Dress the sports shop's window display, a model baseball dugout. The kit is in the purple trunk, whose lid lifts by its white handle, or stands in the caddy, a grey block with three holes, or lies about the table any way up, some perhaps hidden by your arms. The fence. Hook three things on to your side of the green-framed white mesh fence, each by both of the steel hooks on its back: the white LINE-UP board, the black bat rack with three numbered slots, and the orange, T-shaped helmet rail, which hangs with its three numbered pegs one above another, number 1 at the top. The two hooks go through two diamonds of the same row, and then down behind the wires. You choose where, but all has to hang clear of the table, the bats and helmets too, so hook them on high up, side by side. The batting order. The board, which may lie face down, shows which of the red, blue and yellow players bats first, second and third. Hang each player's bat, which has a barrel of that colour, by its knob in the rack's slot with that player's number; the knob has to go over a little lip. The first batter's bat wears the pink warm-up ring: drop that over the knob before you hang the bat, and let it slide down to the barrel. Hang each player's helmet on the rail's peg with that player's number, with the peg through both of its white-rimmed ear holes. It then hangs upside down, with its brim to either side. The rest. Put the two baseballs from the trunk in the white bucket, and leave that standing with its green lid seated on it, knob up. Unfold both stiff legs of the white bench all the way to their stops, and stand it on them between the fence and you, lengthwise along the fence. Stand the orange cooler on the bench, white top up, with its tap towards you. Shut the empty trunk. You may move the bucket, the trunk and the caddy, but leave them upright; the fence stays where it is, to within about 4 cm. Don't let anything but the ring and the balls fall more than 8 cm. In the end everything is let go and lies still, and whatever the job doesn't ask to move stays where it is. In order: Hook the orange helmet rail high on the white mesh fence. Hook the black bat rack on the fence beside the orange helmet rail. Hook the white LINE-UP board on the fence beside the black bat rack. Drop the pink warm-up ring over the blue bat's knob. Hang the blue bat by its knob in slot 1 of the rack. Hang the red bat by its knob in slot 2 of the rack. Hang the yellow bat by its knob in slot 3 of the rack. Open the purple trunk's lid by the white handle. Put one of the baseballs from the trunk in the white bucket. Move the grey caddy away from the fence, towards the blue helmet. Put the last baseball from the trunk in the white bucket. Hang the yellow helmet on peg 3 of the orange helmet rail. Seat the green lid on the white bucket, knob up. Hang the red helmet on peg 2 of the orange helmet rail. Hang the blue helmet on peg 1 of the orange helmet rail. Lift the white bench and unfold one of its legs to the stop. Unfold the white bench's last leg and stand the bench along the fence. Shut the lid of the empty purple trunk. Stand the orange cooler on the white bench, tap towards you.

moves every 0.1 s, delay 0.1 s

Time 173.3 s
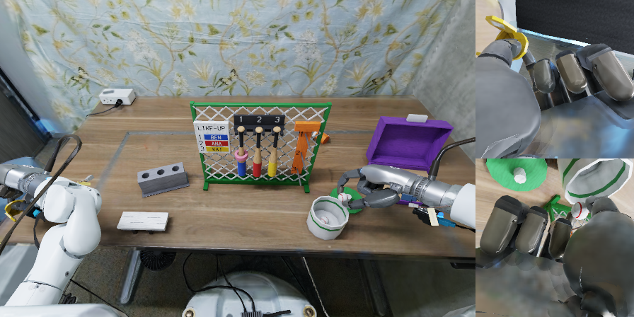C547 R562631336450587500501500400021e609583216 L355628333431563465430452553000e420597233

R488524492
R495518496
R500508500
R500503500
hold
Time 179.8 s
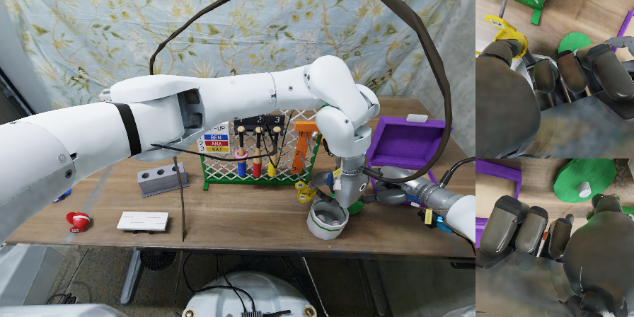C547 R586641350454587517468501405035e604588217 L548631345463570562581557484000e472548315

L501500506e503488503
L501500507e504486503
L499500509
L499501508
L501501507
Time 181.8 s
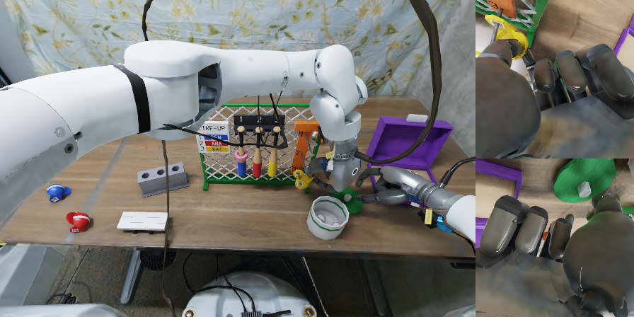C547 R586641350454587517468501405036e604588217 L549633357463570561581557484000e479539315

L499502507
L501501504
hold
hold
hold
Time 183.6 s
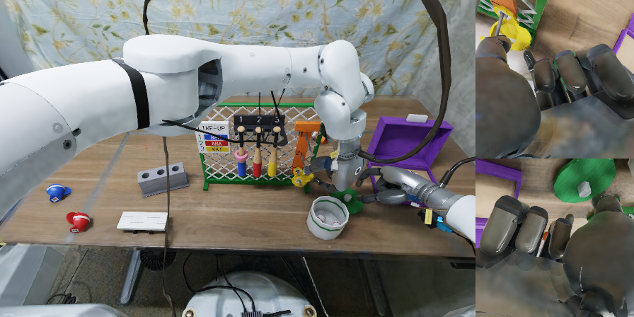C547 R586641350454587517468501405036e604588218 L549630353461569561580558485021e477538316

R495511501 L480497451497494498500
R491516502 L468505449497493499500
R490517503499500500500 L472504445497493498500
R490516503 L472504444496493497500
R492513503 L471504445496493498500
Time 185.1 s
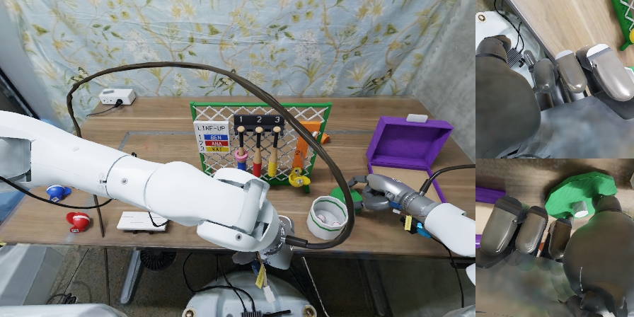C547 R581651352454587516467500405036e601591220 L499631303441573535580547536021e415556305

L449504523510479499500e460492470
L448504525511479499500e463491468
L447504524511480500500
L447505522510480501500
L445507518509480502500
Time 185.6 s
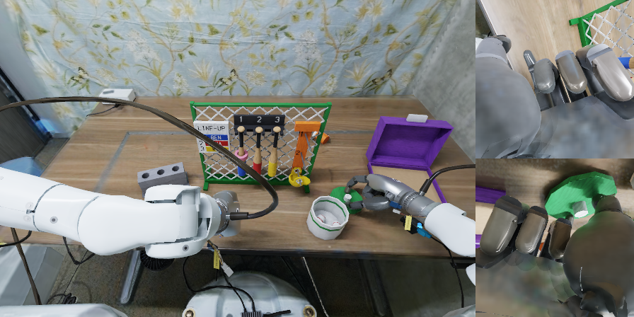C547 R581651352454587516467500405036e601591220 L474632317431568527561534571021e396553289

L444509515508480503500
L441512512507481504500
L442512512507481505500
L441512511507481505500
L441511512508482505500e492500479
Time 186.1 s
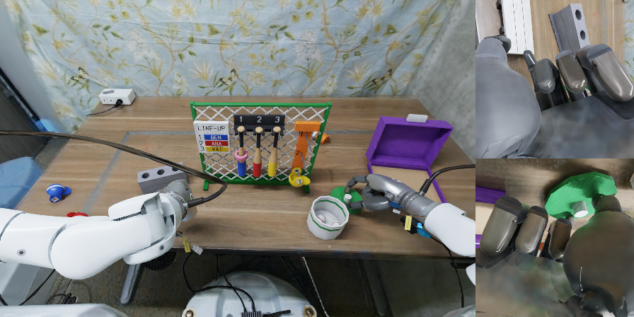C547 R581651352454587516467500405036e601591220 L443636326421560510529523593021e388551275

L440511512508482505500
L441511513508481505500
L441510515508481505500
L441509515508482505500
L440508515509482505500
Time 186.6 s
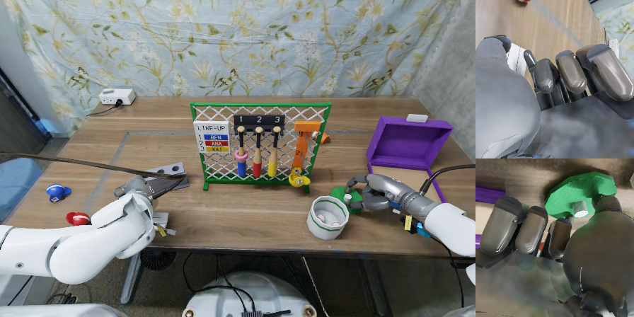C547 R581651352454587516467500405036e601591220 L415641331416554491496511599021e386552270

L440508515509481505500
L454506512506486504500
L469504510504491503500
L487502506503496501500e501506498
L496501503e501505497
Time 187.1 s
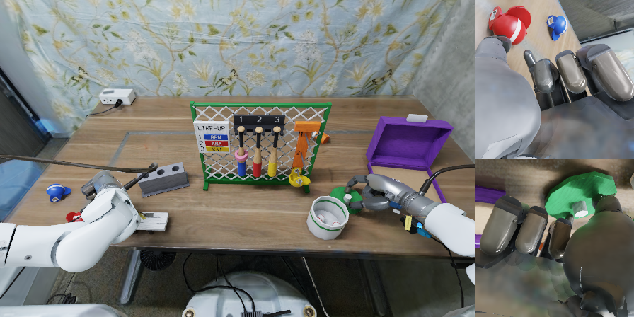C547 R581651352454587516467500405036e601591220 L395644335416550478476501597021e386553270

hold
L499499502
L500499502
L500499502
hold
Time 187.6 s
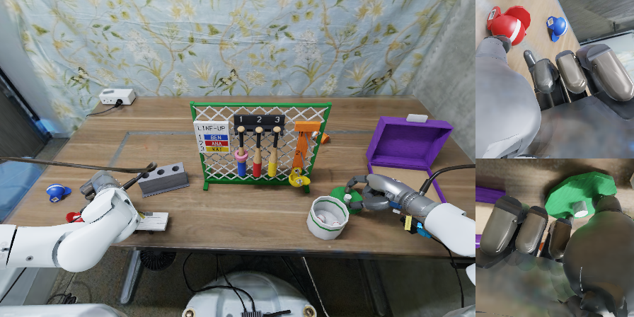C547 R581651352454587516467500405036e601591220 L395644336417551478475500597021e386554269

hold
hold
R500500500500500500463 L497502500500500500540
R500500500500500500463 L493505499500501500540
R501500500500500500487 L490507496500501500525
R501501500500500500487 L489507494499500500508
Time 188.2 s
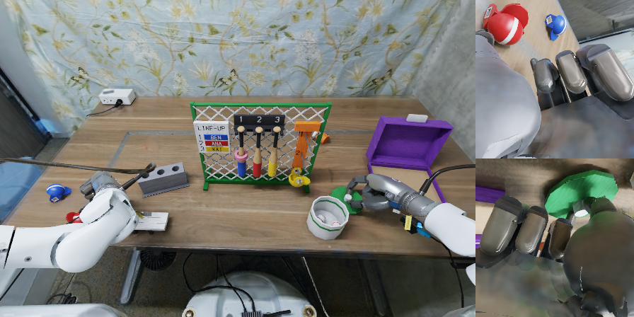C547 R581651352454587516467501405015e601591220 L394644337416551480476499597060e386554268

R500500500500500500487 L489508493
L489508494500501500500
L492506495
L492506494
L493505496
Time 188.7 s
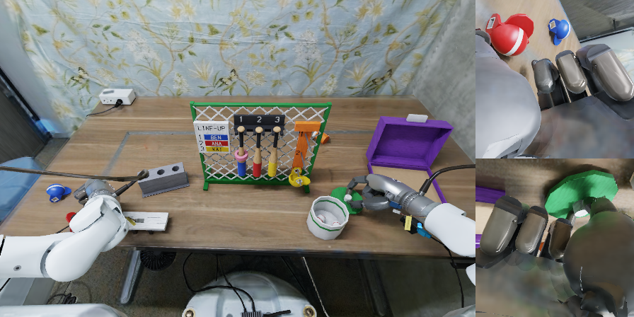C547 R581651352454587516467501405015e601591220 L390647335416551482478499598065e385553266

L491506495
L492506496
L492505496
L492505496
L494504496
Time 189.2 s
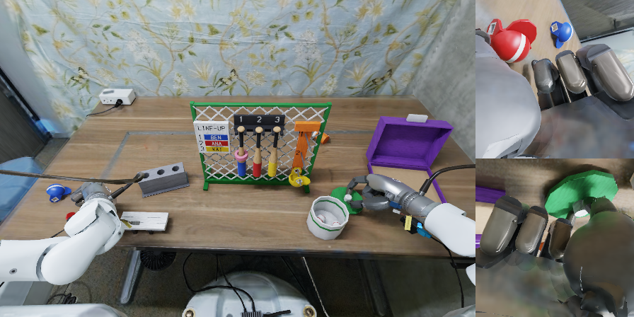C547 R581651352454587516467501405015e601591220 L386649334416551481478499598065e385553265

L497502496
L499501497
L499501497
L499501497
L499501498
L500501499
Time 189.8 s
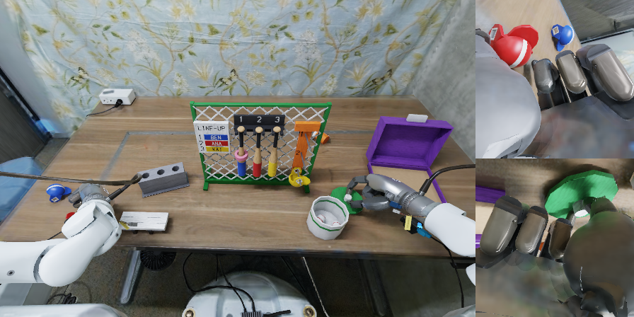C547 R581651352454587516467501405015e601591220 L385650334416551481477499597065e385553265

hold
hold
R500492500 L501501499500500500460
R500484500 L501500499500500500460
R501465501 L501500499499500500460
R501452500500500501490 L501500499499500500460
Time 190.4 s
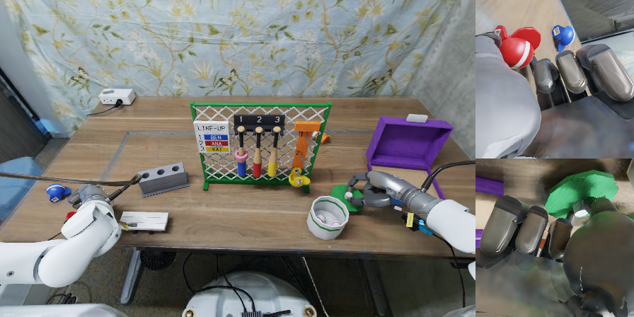C547 R580645352453587515467499405015e602590219 L385650333416551481477500597043e385553264

R500442501499498505490 L500500499500500500460
R498441500497497508490
R488462484495496502490
R475481469494494496490
R460499459498491496490
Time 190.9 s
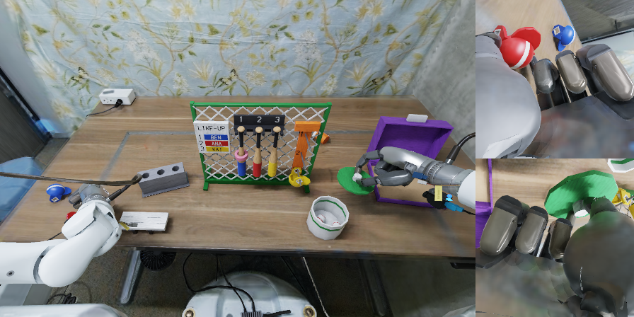C547 R575624346448585506473491404015e604587216 L385650333416551481477500597043e385553264

R455505462505490497490
R461514470506492499490
R470520477504494501490
R485518487502497501490
R494515493e501497496
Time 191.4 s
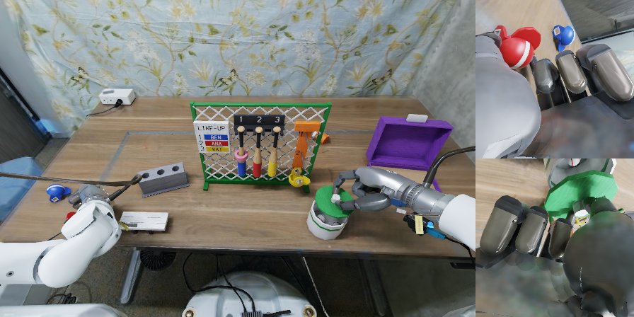C547 R560628334450586508484500401015e601584206 L385650333416551481477500597043e385553264

R499508498e503497499
R500504498
R500502498
R500502499
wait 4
R502503499500501498490
R503505498499503497490
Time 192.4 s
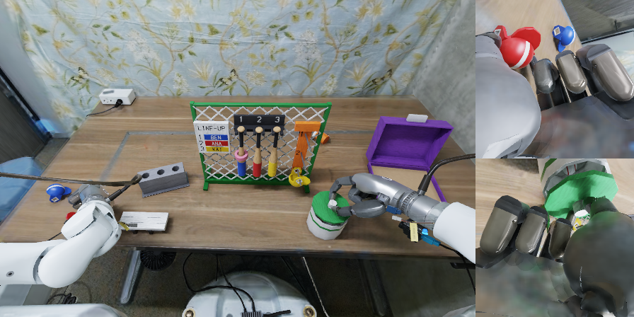C547 R560631333451587508484500401015e601583205 L385650333416551481477500597043e385553264

R501505498
R498505499
R499507500
R499508500
R500505500
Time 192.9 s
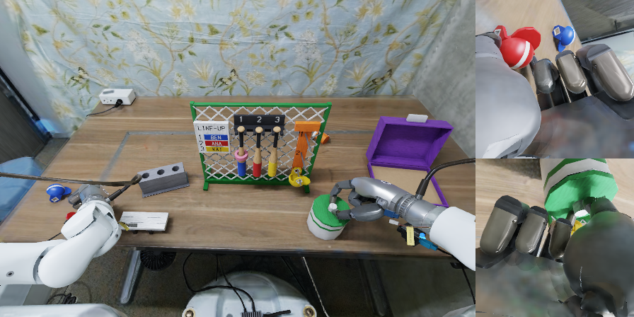C547 R560634333452587508482499402015e601583204 L385650333416551481477500597043e384553264

hold
R500500500
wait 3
R500500500500500500540 L500493500
R500500500500500500540 L500485500
R502496500500500500540 L509472502502504500490
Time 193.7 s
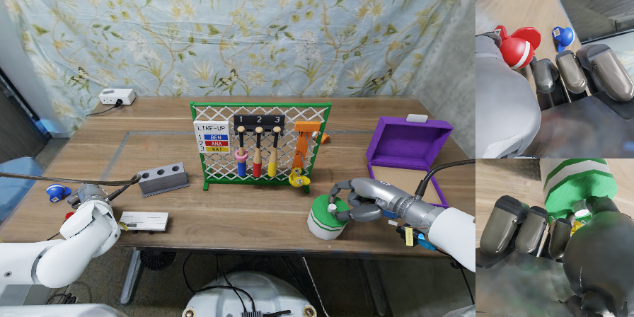C547 R560634333452587508482499402047e601583204 L385648332416550480477500597043e384551263

R505491499500500500517 L519463503504508499490
R509474498504498501509 L537473502508516497490
R512462495507496502500 L550487500511522497490
R496460492517489504500 L557499494510525497490
R480464490526484507500 L555501492509524497490
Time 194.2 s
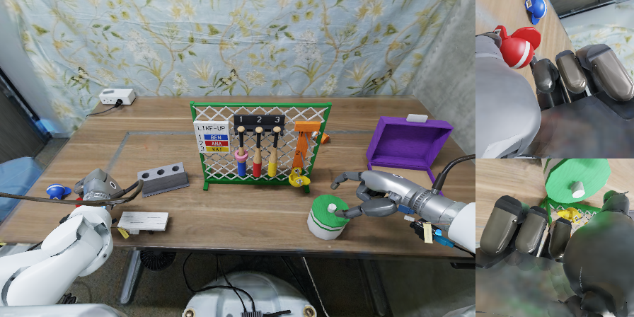C547 R561621332448584515490511401063e603582204 L404635335416553515507484598043e382548257

R470468488528480510500 L554500494510524497490
R469468492527479509500 L554499496511524497490
R465464501526478508500 L552497497510524498490
R463461508525477507500 L551494499510524498490
R458464509526476503500e510517566 L549488504510524499490
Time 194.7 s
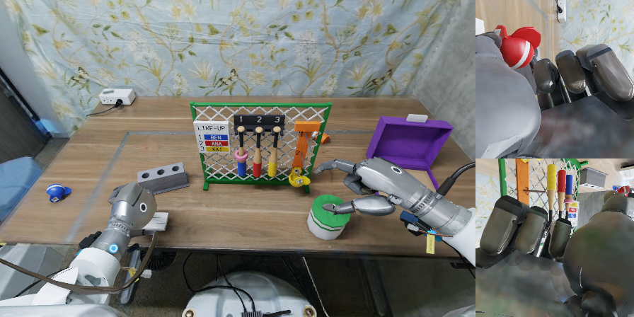C547 R543604328428564526520555419063e604586217 L432632335435549558546464581043e382551254

R453469508528476500500e505515568 L547484507509523500490
R448474502528476499500 L546478509509522500490
R446475500528477499500 L545475511509522500490
R458478501521483500500e491507546 L545474512509522501490
R471479502515489501500e505496532 L545474513509521501490
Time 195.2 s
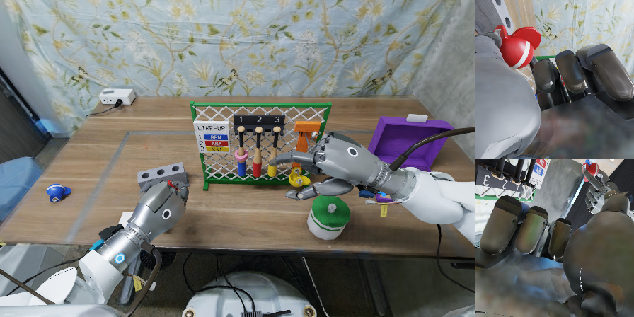C547 R520593328420554524544582463063e602594243 L456621339465537586573454550043e382550255

R487492499507494499500 L546473511509522500490
R493496497502497500500 L547472510509523499490
R499498500 L546473504508526499490
Re519487500 L547474498508528498490
Re523483500 L545475492508529498490
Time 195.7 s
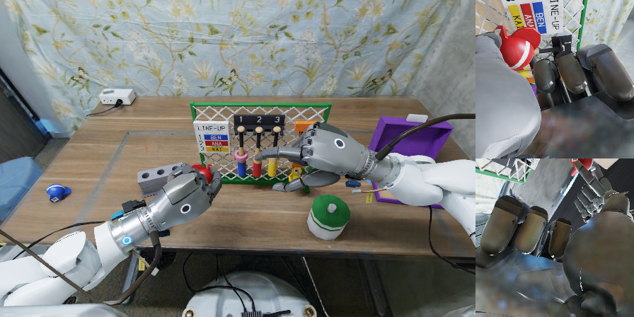C547 R517591329419553524546584470063e604592250 L481609340508525596585447507043e382548260

R500502496 L545477488507530498490
R498501497 L545477487506531497490
R500499500e517486500 L546476487506531497490
Re520482501 L535481492506523498490
R501502499 L524486496505516499490
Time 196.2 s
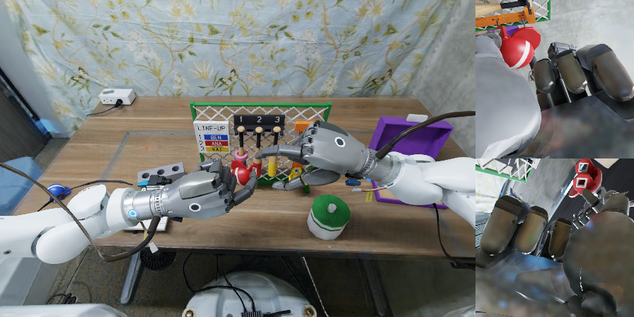C547 R517591328419554524547583470063e609588250 L503598332555515582573445460043e384548269

R499501499 L511495499502508500490
L504497502
L500500502
L500499502
hold
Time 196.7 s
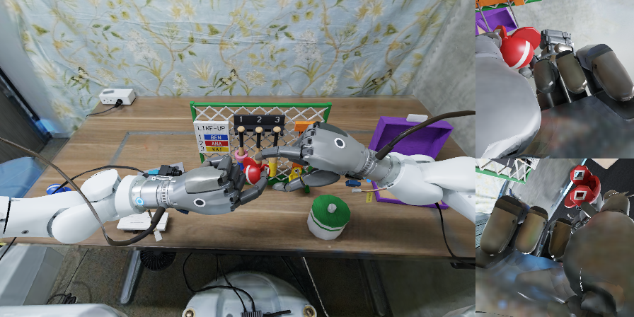C547 R517592328419554523547583470063e612586250 L506597331561514578570445455043e386548274

L500499502
hold
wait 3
R495505503501500501500
R491510505
R489510506501499502500
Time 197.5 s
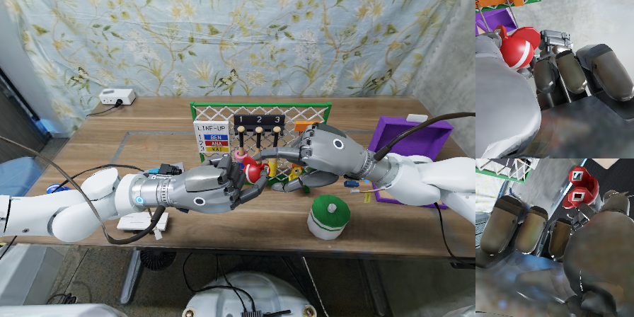C547 R515594329419553523546584471063e611586251 L506597332561514578570446454043e386548274

R491507505e499499511
R492505505e502497509
R494506503
R494505502
R494504503
